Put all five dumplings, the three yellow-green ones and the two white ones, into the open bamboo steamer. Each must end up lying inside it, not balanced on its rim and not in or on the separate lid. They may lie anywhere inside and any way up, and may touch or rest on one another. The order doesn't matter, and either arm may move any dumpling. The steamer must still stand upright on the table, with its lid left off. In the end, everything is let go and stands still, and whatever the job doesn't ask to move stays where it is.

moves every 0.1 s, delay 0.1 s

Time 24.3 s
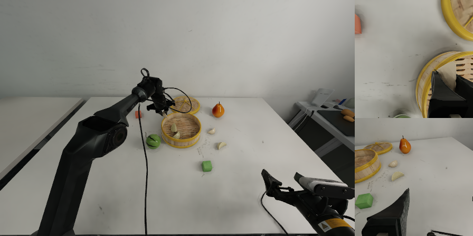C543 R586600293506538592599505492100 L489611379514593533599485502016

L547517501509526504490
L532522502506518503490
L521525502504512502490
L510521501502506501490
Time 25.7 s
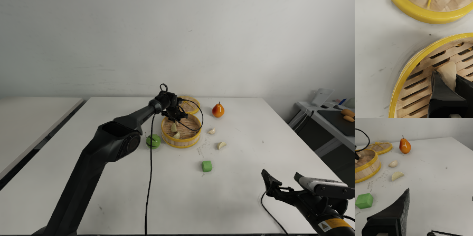C543 R586600293506538592599505492100 L502624378518592535596491475016

L501497501
hold
hold
hold
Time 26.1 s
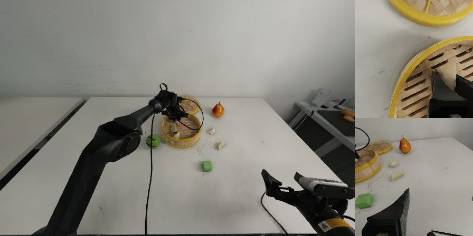C543 R586600293506538592599505492100 L502623379518591536596491475016

L500501498
hold
L499501499499500500524
L499501499499500500524
L499501499500500500517
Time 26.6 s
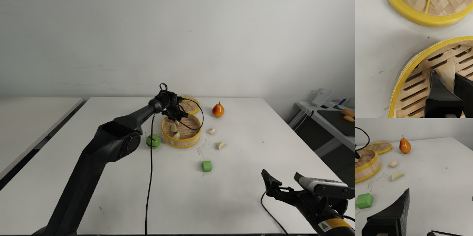C543 R586600293506538592599505492100 L503623379519592536596490475037

hold
hold
L500498501
L500497502
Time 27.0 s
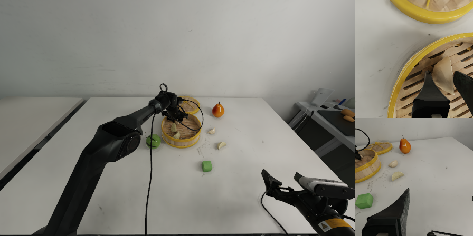C543 R586600293506538592599505492100 L502624378518592535596490475038

L500497502
L500497501
L500497501
L500498501
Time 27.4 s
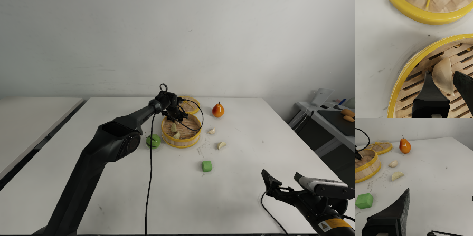C543 R586600293506538592599505492100 L503624378519592535596490475038

hold
hold
R498494501496501505461 L497488499
R497488502492502510461 L494476497
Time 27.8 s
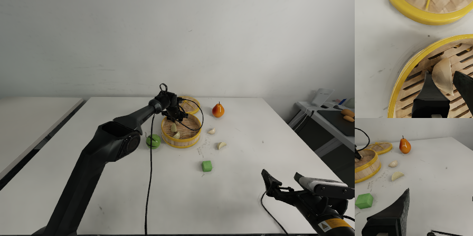C543 R586599293506539592599506491086 L503623378519592536596490475038

R493480509484505517475 L480466489500500502500
R490475514479507523494 L467462482
R486476524476510525500 L454468475500499503500
R484479530474512525500 L446476473501499504500
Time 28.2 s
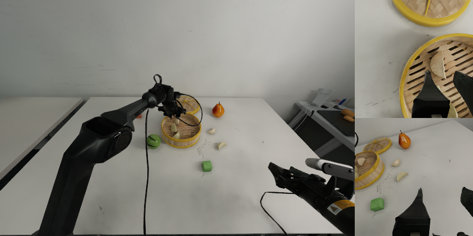C543 R584591297500557582595525482061 L495611373517592536596492474038

R483488537472515523500 L442483472501499504500
R483494541472516520500 L440486471502499504500
R480504544472517517500 L438489469502499504500
R476511546472517515500 L437490468502499505500
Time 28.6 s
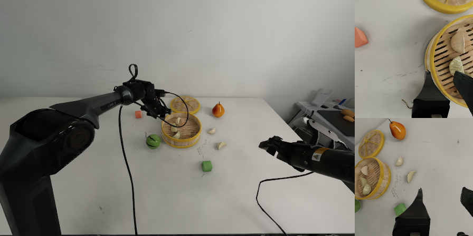C543 R577588314496582557580537453061 L472604361512592538597497476038

R473521546472519513500 L436492467502500505500
R472528545472520510500 L436494466501500506500
R470538541473520507500 L438496467501499506500
R469543537474520506500 L440498467501499506500
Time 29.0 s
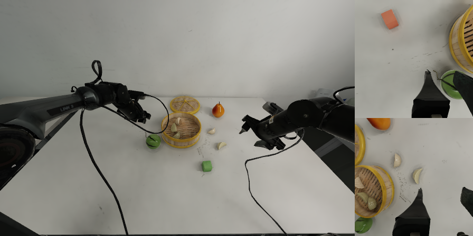C543 R569596329496594533566528430061 L453600351507592540597503477038

R470549531475519503500 L451500473501499505500
R471551526476519501500 L461501478500499504500
R476545517481516500500 L478501488
R481538510484513499500 L491502494
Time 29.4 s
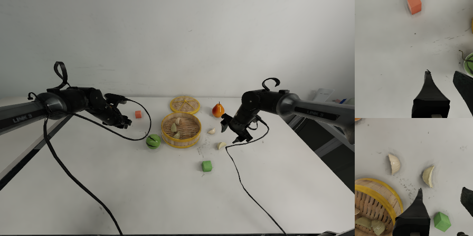C543 R560613340498599510549510413061 L438599343501591541597509478038

R489523503490508499500 L498502498
R494510499494504499500 L500503498
R498503496497502500500 L500503499
R499501496 L500503499
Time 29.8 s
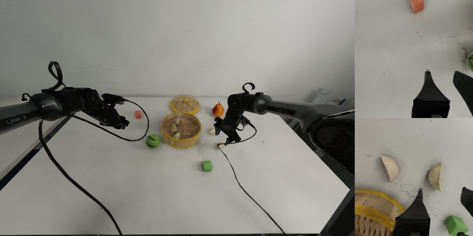C543 R557618342499600503543503410061 L438599343501591541597509478038

R499501496 L501503499
R499501496 L500503499
R500501496 L499502499
R500501497
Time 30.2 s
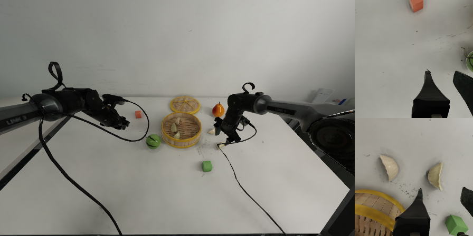C543 R557618341499600502543502410061 L438600342502591541597508478038

hold
hold
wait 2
R504511504500496499500
R508522508500492499500
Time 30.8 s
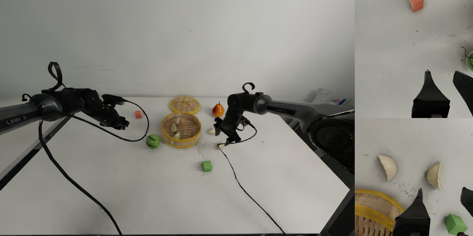C543 R557619341499600501543501410061 L438600342502591541597508478038

R508530510501491499500
R508534510501492500500
R506528508502495500500
R504521506502497500500
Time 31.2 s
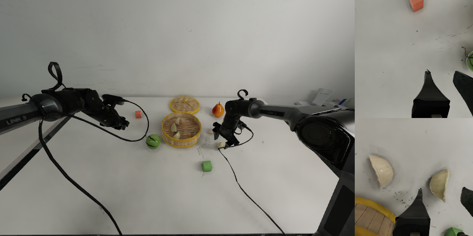C543 R559629342500600499550499413061 L438600342502591541597508478038

R503511505
R502505505
R502502504
R503501504
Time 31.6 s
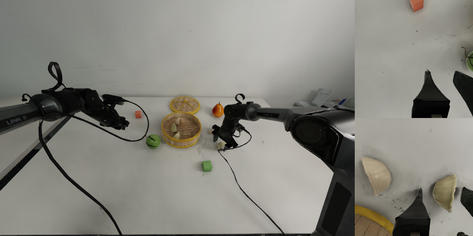C543 R558632342500600499550500414061 L438600342502591541597508478038

R503501504
R503501503
R502501503
R502501502
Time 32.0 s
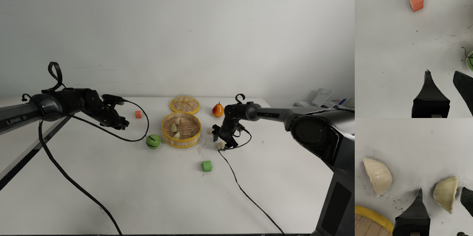C543 R559632343500600501551501414061 L438600342502591541597508478038

hold
hold
hold
hold
R500500500500500500460
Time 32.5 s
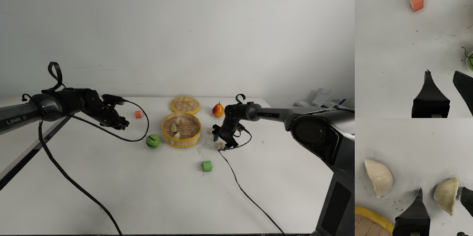C543 R559632343500600501551501414061 L438600342502591541597508478038

R500500500500500500460
R500500500500500500460
R500500500500500500474
R500500500500500500484
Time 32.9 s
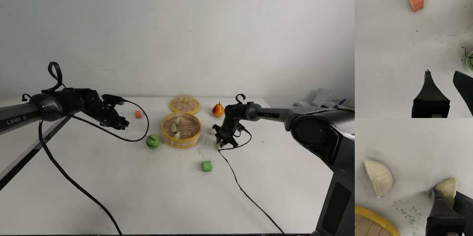C543 R559632343500600501551501414018 L438600342502591541597508478038

R500500500500500500484
R498488501501500500484
R497476502502501501490
R484458507504503502490
R471443513507505503490
R456443519508508504490
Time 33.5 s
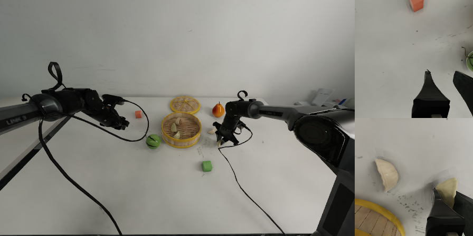C543 R554621347498600506549506413018 L438600342502591541597508478038

R446449521508509505490
R440460522507511506490
R438473522505511507490
R440489521503511506490
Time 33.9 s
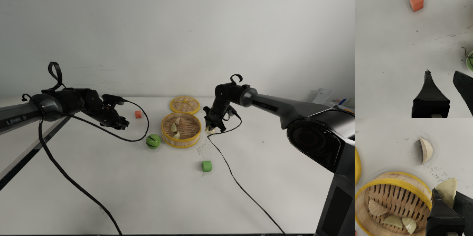C543 R535609356492598516539518410018 L438600342502591541597508478038

R442500520502511506490
R453515515501509505490
R463525510500508504490
R476529506499505502490
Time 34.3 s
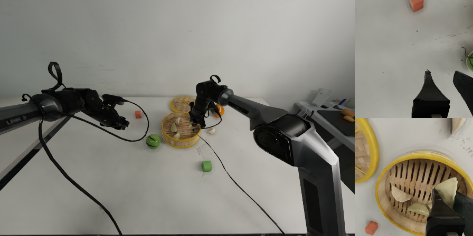C543 R520616361490598517530519407018 L438600342502591541597508478038

R484527505500503501490
R490519504
R493512503
R496506501
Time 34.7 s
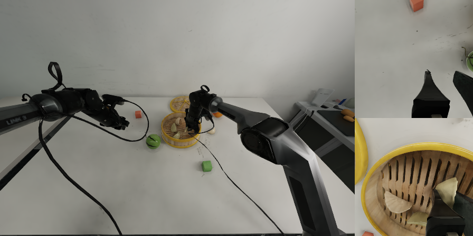C543 R518623362490598517528519406018 L438600342502591541597508478038

R496502500
R496499499
R496498499
R497498499
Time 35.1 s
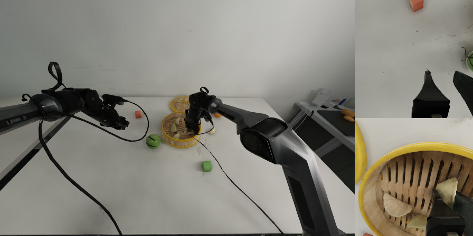C543 R518624362490598517528520406018 L438600342502591541597508478038

R497498499
R497498499
R498498499
R499498500
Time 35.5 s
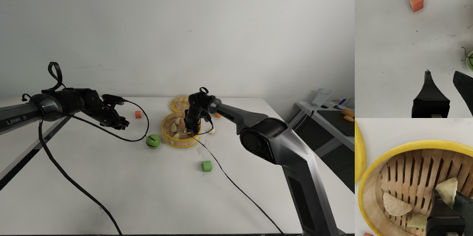C543 R517624362490598518528520406018 L438600342502591541597508478038

R499498500
R500498500
R500498500
R500498501
hold
R500498500
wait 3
R500498500500501500524
R500499500500501500524
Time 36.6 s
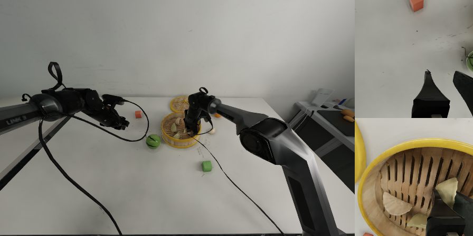C543 R517624362490598518528520406023 L438600342502591541597508478038

R500499500500500500517
hold
hold
hold
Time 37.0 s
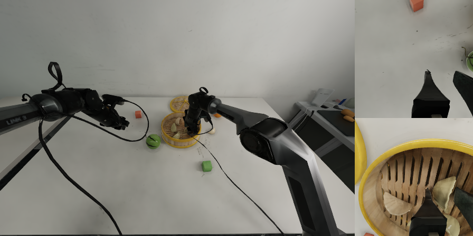C543 R517624362490598518527520406040 L438600342502591541597508478038

R501487500501500501500
R502475501
R515461501503497500500
R527453501503495499500
R548467502501491496500
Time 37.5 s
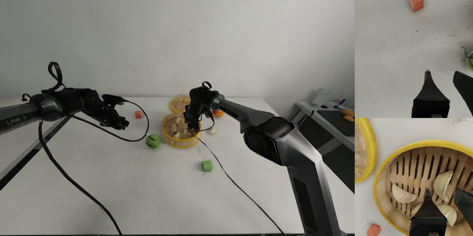C543 R519612363488597522529525408040 L438600342502591541597508478038

R566486502499488492500
R571512501495487490500
R569528500492486490500
R553533500492488492500
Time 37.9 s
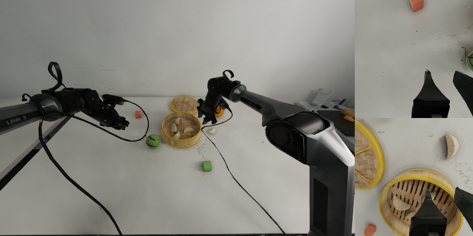C543 R540610364494598518542519411040 L438600342502591541597508478038

R539533499492491495500
R521524500495495497500
R509518499496497499500
R503512499498498500500
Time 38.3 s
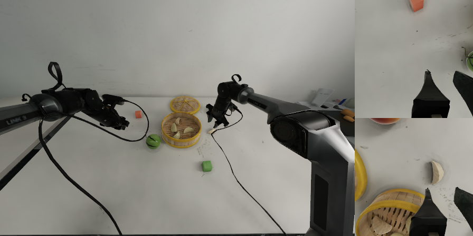C543 R550615364497599513549513414040 L438600342502591541597508478038

R502510500
R502510500
R502509500
R501508499
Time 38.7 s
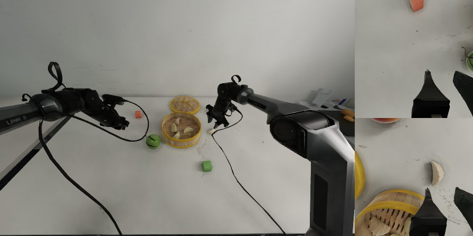C543 R550617364497599512550512414040 L438600342502591541597508478038

R500506499
R500503500
hold
hold
